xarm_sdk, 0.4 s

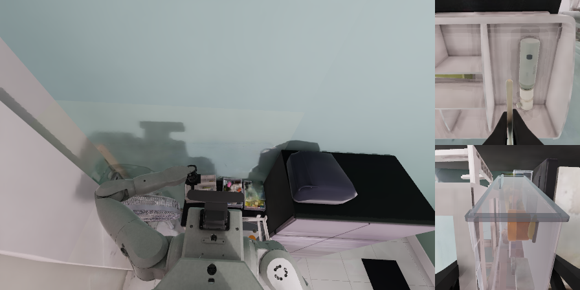R 75 -234 71, 98 -21 2, 1 -5 -100, 71. L 479 163 174, 10 2 -100, -11 99 0, 5. Camera -62 -3 1315, 62 1 -78, 5 -100 2
right.set_servo_cartesian([74.7, -233.8, 71.3, -89.0, -2.5, -102.3])
right.set_gripper_position(670)
left.set_servo_cartesian([479.4, 163.1, 174.4, 179.8, 5.6, -173.6])
left.set_gripper_position(51)

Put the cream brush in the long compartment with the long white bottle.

right.set_servo_cartesian([74.7, -233.9, 71.1, -89.0, -2.5, -102.3])
right.set_gripper_position(284)
left.set_servo_cartesian([479.9, 161.2, 169.4, 179.7, 5.5, -173.4])
left.set_gripper_position(0)
